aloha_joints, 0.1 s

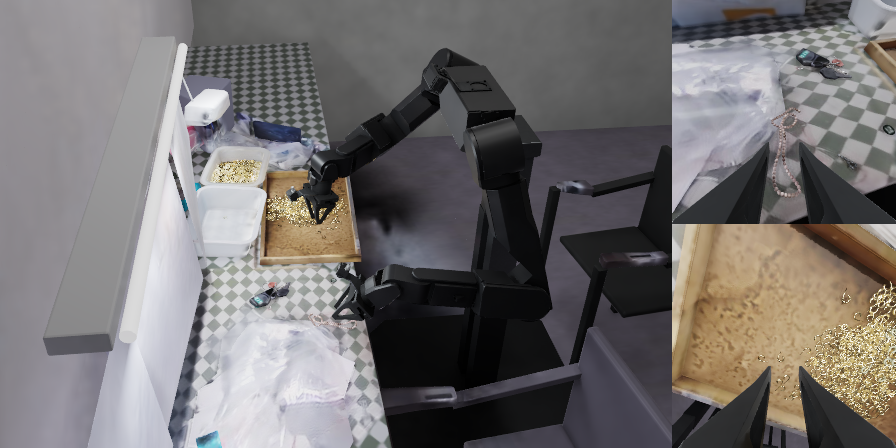R joints -28 33 52 -107 -37 -30 90, 372 -160 53, 15 6 -99, 39 -92 1, 31. L joints -14 -16 3 112 18 -12 -47, 355 239 46, 75 -20 -63, -26 -97 0, 33. Camera 503 1569 1216, -9 -82 -56, -99 11 0
[-0.247, -0.286, 0.057, 1.953, 0.320, -0.203, -0.828, 0.33, -0.486, 0.578, 0.915, -1.874, -0.652, -0.519, 1.566, 0.31]

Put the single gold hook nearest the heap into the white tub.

[-0.268, -0.309, 0.064, 1.963, 0.337, -0.221, -0.820, 0.34, -0.569, 0.607, 1.012, -1.859, -0.716, -0.551, 1.566, 0.32]
